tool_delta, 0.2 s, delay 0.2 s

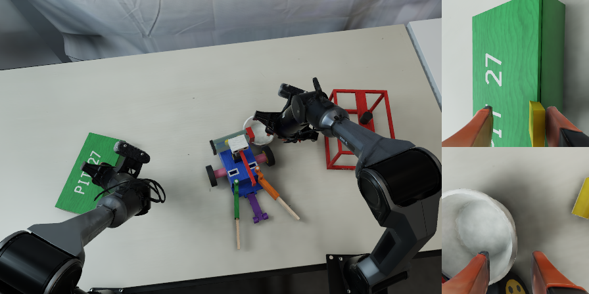R 119 803 376, -18 97 18, 93 22 -29, 25. L -316 793 263, -57 69 46, 69 70 -20, 37. Camera 867, -3 92 39, 100 4 0

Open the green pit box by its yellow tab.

R500500500500500500501 L505440483465516488499
